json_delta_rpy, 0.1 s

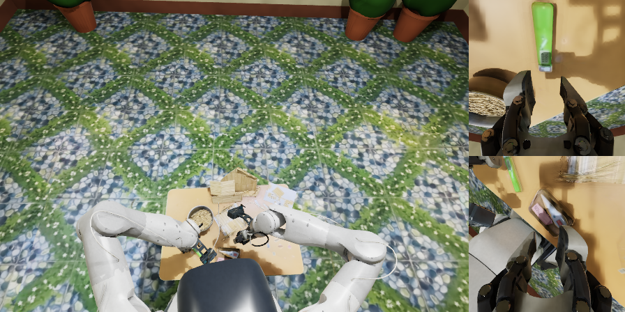R 301 -42 122, -14 50 -85, 47 -73 -50, 26. L 287 160 44, -1 0 -100, -75 67 1, 35. Camera 72 -11 1275, 49 -1 -87, 1 -100 2

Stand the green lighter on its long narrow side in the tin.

{"right": {"grip": 0.20}, "left": {"position": {"x": -0.3, "y": 0.3, "z": -0.4}}}
